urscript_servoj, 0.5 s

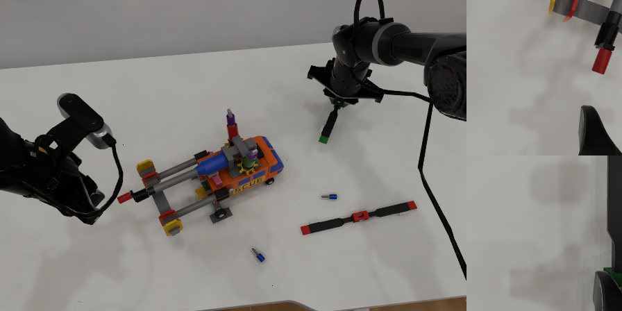R joints 10 152 -111 -17 39 53, 528 -256 47, 24 -13 -96, -52 -85 -1, 14. L joints -15 97 -42 -23 21 55, 299 199 188, 22 -22 -95, -76 -65 -3, 25. Camera 19 24 718, 51 -6 -86, -11 -99 0
servoj([0.1700, 2.6585, -1.9380, -0.2897, 0.6783, 0.9215]) # right
rq_move(220) # right
servoj([-0.2592, 1.6861, -0.7288, -0.3962, 0.3710, 0.9649]) # left
rq_move(190) # left

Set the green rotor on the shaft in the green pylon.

servoj([0.1698, 2.6532, -1.9421, -0.2757, 0.6978, 0.9177]) # right
rq_move(247) # right
rq_move(192) # left
